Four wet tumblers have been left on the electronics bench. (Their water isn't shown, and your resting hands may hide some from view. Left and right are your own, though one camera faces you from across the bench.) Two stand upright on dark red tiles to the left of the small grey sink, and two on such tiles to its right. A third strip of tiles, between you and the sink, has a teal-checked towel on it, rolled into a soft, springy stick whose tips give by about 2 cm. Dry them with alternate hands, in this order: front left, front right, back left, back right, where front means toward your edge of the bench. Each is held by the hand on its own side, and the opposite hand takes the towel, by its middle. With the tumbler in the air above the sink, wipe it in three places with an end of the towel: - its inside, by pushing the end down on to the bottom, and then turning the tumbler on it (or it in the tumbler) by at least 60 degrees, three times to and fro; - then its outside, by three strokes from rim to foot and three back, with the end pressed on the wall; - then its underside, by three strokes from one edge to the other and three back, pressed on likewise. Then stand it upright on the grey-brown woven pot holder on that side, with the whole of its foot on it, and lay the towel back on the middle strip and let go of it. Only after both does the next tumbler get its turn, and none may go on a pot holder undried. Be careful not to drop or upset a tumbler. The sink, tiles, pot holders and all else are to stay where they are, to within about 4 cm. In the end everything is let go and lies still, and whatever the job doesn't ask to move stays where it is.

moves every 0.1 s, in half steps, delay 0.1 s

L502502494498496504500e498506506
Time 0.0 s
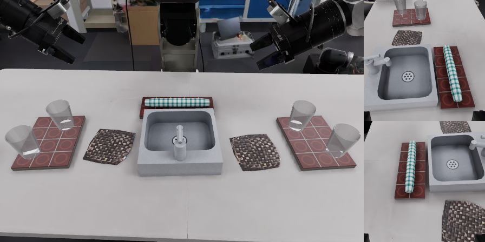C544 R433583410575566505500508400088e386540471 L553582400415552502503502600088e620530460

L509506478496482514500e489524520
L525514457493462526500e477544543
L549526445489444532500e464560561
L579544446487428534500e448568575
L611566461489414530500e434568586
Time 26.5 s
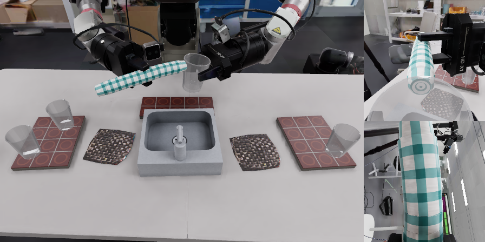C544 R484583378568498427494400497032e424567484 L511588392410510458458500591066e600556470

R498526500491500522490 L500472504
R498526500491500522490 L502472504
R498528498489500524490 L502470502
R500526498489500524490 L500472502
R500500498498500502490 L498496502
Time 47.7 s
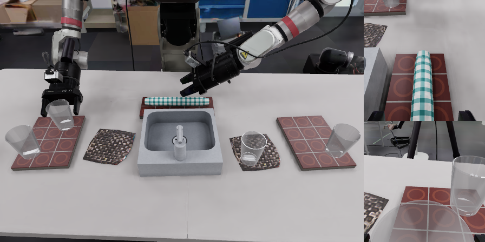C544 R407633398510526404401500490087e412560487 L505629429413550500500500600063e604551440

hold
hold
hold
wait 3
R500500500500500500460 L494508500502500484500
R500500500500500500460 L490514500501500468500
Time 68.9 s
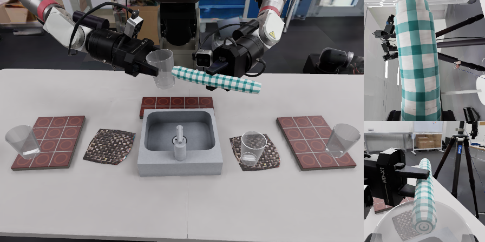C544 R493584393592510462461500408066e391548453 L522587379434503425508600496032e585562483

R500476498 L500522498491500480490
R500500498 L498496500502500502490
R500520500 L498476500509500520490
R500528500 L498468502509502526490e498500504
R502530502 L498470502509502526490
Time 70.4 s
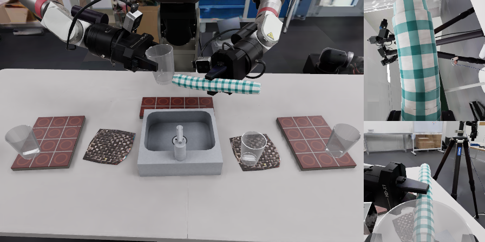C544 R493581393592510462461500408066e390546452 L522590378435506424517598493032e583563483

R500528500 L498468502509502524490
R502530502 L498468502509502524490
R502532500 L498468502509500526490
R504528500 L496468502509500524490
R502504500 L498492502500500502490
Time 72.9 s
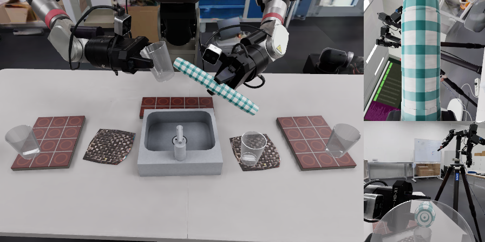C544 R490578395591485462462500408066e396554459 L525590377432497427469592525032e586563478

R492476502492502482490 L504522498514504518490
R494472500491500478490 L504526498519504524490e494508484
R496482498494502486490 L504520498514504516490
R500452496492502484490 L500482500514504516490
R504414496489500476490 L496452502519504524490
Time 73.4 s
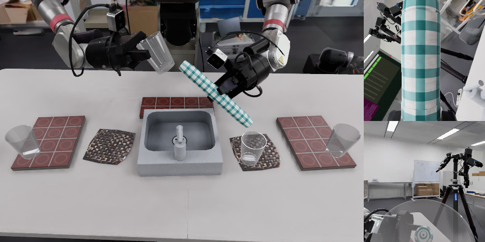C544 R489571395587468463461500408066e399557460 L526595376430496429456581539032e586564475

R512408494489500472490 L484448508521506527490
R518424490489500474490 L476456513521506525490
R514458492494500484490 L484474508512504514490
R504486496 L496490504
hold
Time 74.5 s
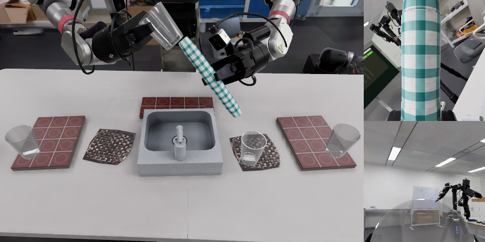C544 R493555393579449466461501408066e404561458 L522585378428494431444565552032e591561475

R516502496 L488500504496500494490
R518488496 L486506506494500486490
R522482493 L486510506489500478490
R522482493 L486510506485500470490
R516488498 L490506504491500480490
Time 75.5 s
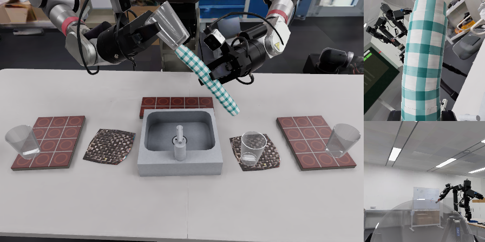C544 R496555391579449466461500408066e406563457 L520586380428495431447567551032e591561476

R488522506 L508486494509500522490
R502502500 L498500498496500494490
R514488496 L490510502487500474490
R514488498 L490506504489500478490
R516486496 L488506506489500478490
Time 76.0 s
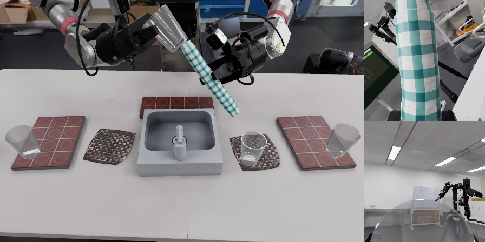C544 R495556392579450466461501408066e406562457 L520586379428495431446567551032e591561476

R520482493 L486510506487500472490
R516484496 L490506506489502480490
R500502502 L500494502502502506490
R486516508 L508488496511500526490
R486518506 L510490496509500522490
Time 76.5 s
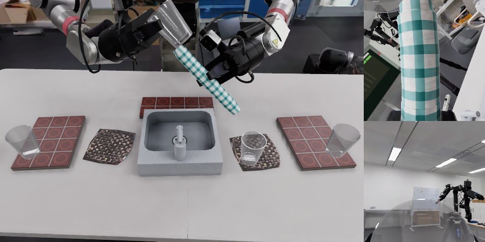C544 R497553391579449467461500408066e406563456 L519587380427499431452573549032e591561476

R486520506 L510488494509500522490
R484522508 L510484494511500528490
R488522506 L508488494509500522490
R502504500 L498500498496500496490
R514488496 L490510502487500474490
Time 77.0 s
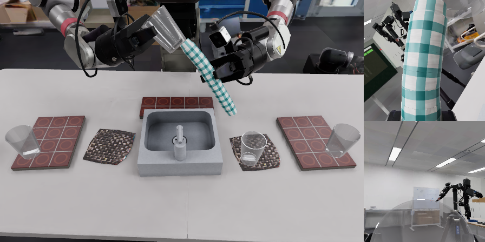C544 R494557392579449466461501408066e406562457 L521585379428491431440559554032e591561476

R514486496 L490506504489500478490
R516484496 L488506506489500478490
R520482493 L486510506487500472490
R516486496 L490506506489502478490
R500502502 L500494500502502506490
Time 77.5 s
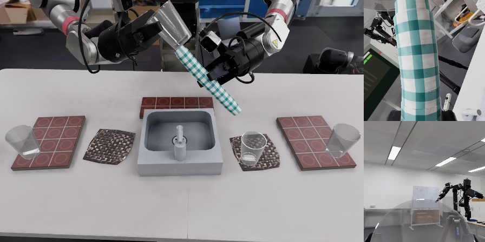C544 R498553391579450466461500408066e406563456 L519587380428500431455576547032e591561476

R486516508 L508488496511500526490
R486516506 L510490496509500522490
R486520506 L510488494509500522490
R484524508 L510484494511500530490
R488522504 L508488494509500522490
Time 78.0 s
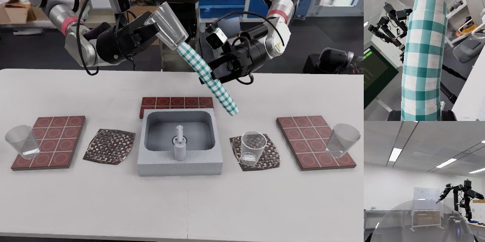C544 R495555392579449467461500408066e405562457 L521585379428493431443563553032e591561476

R490484504 L508478494502500508490
R488452506 L512466494
R484432508 L514458494
R484430508 L516460494
R490458506 L510474496
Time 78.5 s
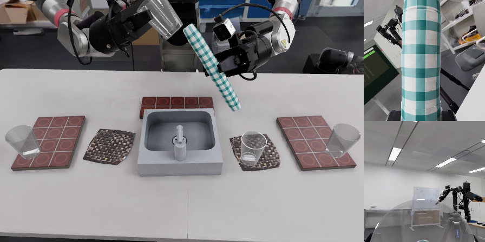C544 R492547393580450466461501408066e401559459 L523578378429490431439558554032e593560476

R496490502 L504492500
R500504500
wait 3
L496506502502498498490e498500504
L488528512508496494490e498498510
L479556529516494488490e498494516
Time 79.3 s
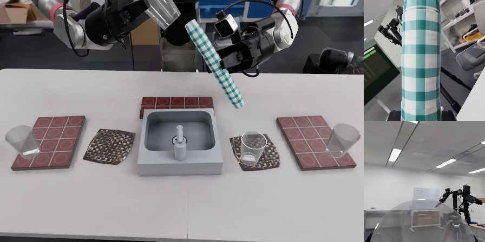C544 R491543394579450466461500408066e399557460 L523578378430493429440558555032e595558477

L469582549523494479490e499492524
L460600573531498473490e499488530
L455610597537502469490e497486534
L453608619537508467490e497484534
L454598635537514469490e499484532
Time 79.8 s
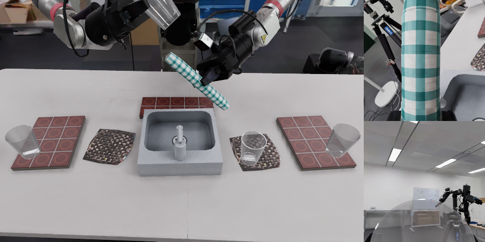C544 R491543394579450466461501408066e399557460 L515601395433526431452555568032e594556483

L456582639535518471490e499484528
L461562631531520475490e497486526
L471542609526518483490e497488522
L484522566516512492490e498492512
L493506526506506498490e500496504
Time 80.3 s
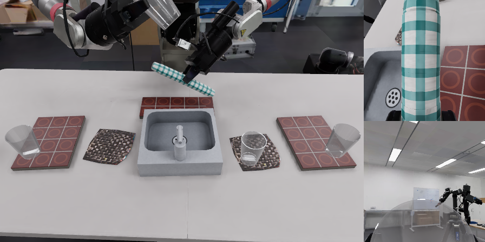C544 R491543394580450466461500408066e399557460 L506619426433557452475543587032e594552490

L498500506
hold
hold
hold
R493528480506508508490e500500502
R468606433521528527490e498498508
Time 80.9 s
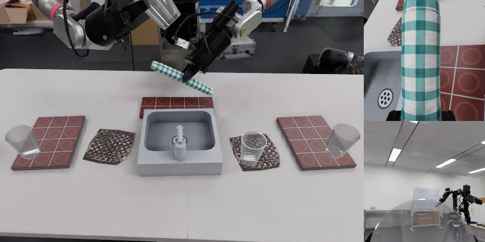C544 R491544393580451465460501408066e399557461 L505619428433558454476542588032e594552490

R425700390539548549490e496496514
R375766389552556565490e496496518
R340778426556554569490e497496520
R337738470550546559490e496494518
R384650497531528537490e498496510
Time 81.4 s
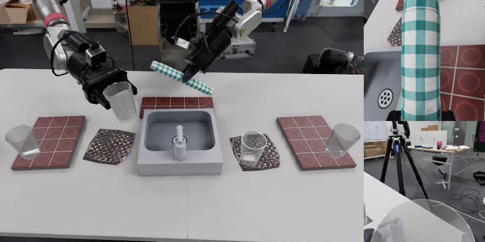C544 R464601372565512425424503435066e398556464 L505619428433558454476542588032e594552490

R452556503512510514490e498498504
R492506500
R500496498
hold
R500498496
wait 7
R500508500 L494510500510502490490
R500516500 L490520500518504482490
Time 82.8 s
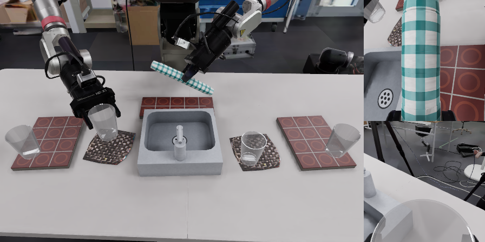C544 R453615372557526422419500441066e398556465 L505620429434560455478541588032e593553489

R502520502 L482516494520506481490
R504522504 L484520496519506479490
R504522504 L486520494519506479490
R504524504 L486520496520506481490
R504524502 L486520496520506481490
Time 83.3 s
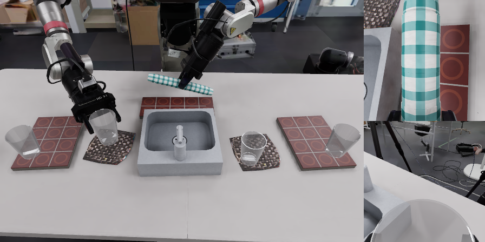C544 R453619372557525422419500442066e400558463 L503627429446579472489526596032e588560482

R504524502 L488522498520504481490
R504522502 L490524496520504481490
R504524504 L492524496519506479490
R504524504 L494524496520506481490
R504524504 L492524498520504481490
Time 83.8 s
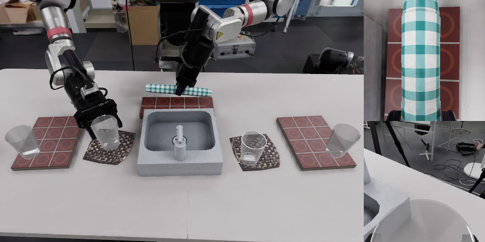C544 R453625371557525422419500442066e403560461 L501633429461591491498509600032e579568471

R504524502 L494526496514504486490
R504524502 L494524494508502492490
R504524502 L498526496
R502524504 L496526498e501502480
R504524504 L496526498e505500478
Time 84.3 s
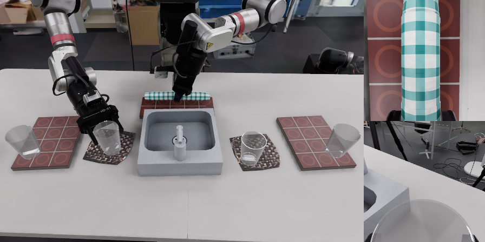C544 R453631371556525421419500442066e407563458 L500640429469595500500500600032e573572465

R504524502 L500526498
R504520502 L500520500
R502516504 L500516500
R504508504500500500523 L498508498500500500532
R504504502500500500523 L498502498500500500532
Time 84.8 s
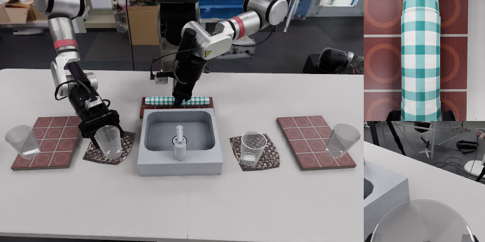C544 R453635372556525421419500442067e410565455 L500645429469595500500500600034e573572462

R504502502500498500519 L498500500500500500526
L498498498500500500507
R502504504
R500504506
R500504504
R496488508 L500484500
R494470510 L500468500
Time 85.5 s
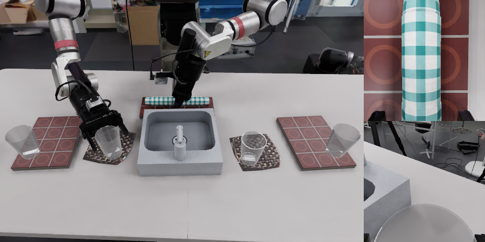C544 R454635372557525422419500441087e409565456 L500645429469595500500500600061e573572462

R486448516 L500446500e516496488
R482432518 L502434500e518496486
R497442526502492504500 L512440492494494504500
R515454530502482506500 L528454485490484508500
R527464535504472508500 L542466485486474510527
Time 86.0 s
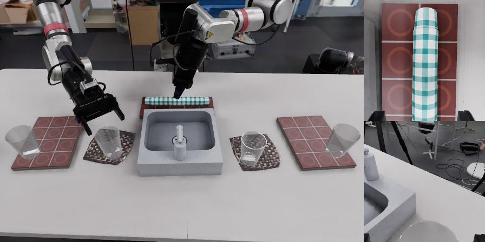C544 R453621377561527426423499436087e397555462 L502630428467594495495503600061e578569464

R531470541506464508500 L546468483484470512527
R531468539504462510475 L548470485484468512516
R531468539504462510475 L548468481482466512500
R533468541504462510485 L548468485482468512500
R531468539504460510500 L550470485484468512500
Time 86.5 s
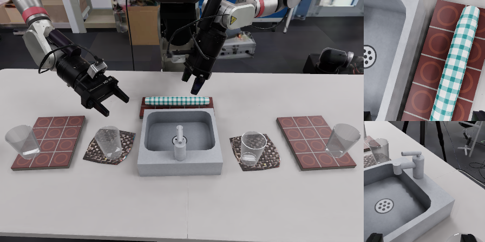C544 R460614387578536448445497416063e388543455 L512622423461588472468515593087e588562478

R531468539504460510500 L550470485484468512500
R531466539504462510500 L550468483482466512500
R531466541504462510500 L548470485484466512500
R529468539502462510500 L548470485484468512500
R527472533502466508500 L542472485486472510500
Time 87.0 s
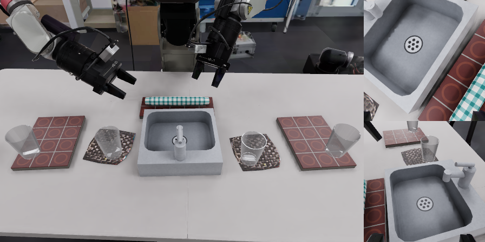C544 R468606398587545479478498403062e383529441 L524614417463576447440523576087e591551495

R523474529502470506500 L538478489488476508500
R512486516502484504500 L522488493494486504500
R504494502 L508498500
hold
hold
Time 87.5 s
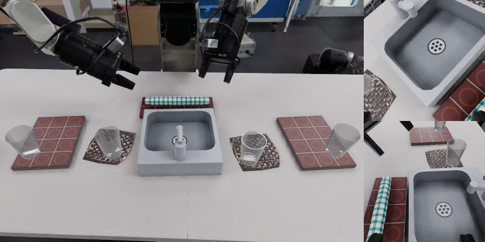C544 R472602403587548494494500400062e384523434 L530611415467571438429525566087e588545503

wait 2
L508502492498498500500e498500500
L527512471494490500500e496508496
L554524443488482500500e492518488
L584530416482474500500e489528480
L611532399478468503500e485534474
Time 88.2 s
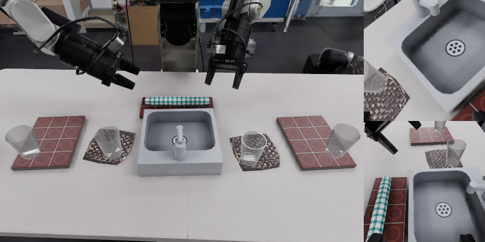C544 R472602403587549494494500400062e384523434 L538613407472566430423528557087e586548501

L637528392476462505500e481540470
L659520394474456507500e479542467
L673512403472456511500e477542463
L678506423472456515500e475540461
L679502449475454521500e475536461
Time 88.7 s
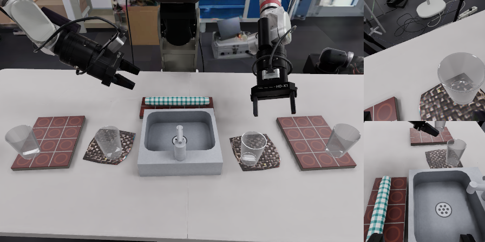C544 R472602403587549494494500400062e384523434 L576618381497546411406529518087e581558493

L663502474475458525500e477532463
L646504492477460525500e475528465
L620508509481466523500e475524469
L594508517483472520500e481518474
L567508518486480516500e485514480
